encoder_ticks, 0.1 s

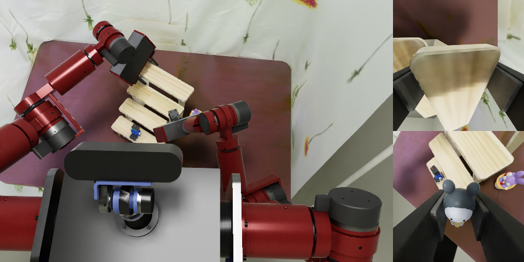R joints 129 -119 -101 -86 -2 104 -2, 346 -13 182, 32 39 -86, 46 -86 -22, 24. L joints -147 -113 137 -41 -33 77 -105, 556 79 174, 16 -30 -94, 82 -49 29, 64. Camera -120 -104 1229, 40 1 -92, 3 -100 0
3512,690,899,1070,2028,3226,2028,24,377,765,3602,1578,1676,2921,854,64

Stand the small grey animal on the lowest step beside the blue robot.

3559,719,788,1203,2140,3120,1932,18,377,765,3602,1578,1676,2921,854,57
